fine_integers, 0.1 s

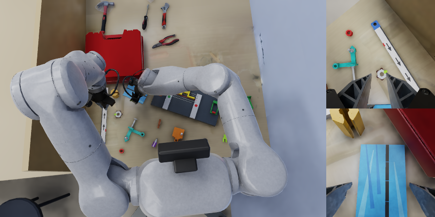R 442 145 25, 20 34 -92, 86 -52 -1, 82. L 329 275 179, -27 5 -96, 58 80 -12, 21. Camera 22 50 1057, 30 -3 -95, -10 -99 0
44182,14458,2495,-25210,-14224,-5126,8174,32914,27480,17874,-9034,-27237,603,2053

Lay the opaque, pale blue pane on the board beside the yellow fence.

44381,14569,1999,-25205,-14217,-5167,8244,32937,27485,17894,-9041,-27234,587,2115
